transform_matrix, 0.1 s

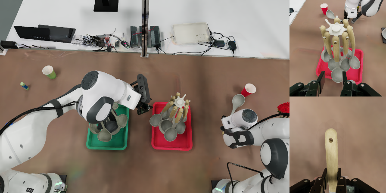R 412 -577 51, 19 -13 -97, 48 87 -3, 21. L 368 -37 447, 13 -58 -81, -98 -18 -2, 37. Camera 25 -16 1267, 42 0 -91, 4 -100 2
right matrix: -0.854 0.484 0.190 0.412 0.465 0.875 -0.134 -0.577 -0.232 -0.026 -0.972 0.051; gripper: 0.021
left matrix: 0.135 -0.983 0.126 0.368 -0.794 -0.183 -0.579 -0.037 0.593 -0.021 -0.805 0.447; gripper: 0.037

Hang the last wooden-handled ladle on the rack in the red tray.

right matrix: -0.898 0.404 0.172 0.417 0.393 0.915 -0.094 -0.589 -0.195 -0.017 -0.981 0.069; gripper: 0.000
left matrix: 0.133 -0.983 0.124 0.368 -0.795 -0.181 -0.579 -0.037 0.592 -0.022 -0.806 0.447
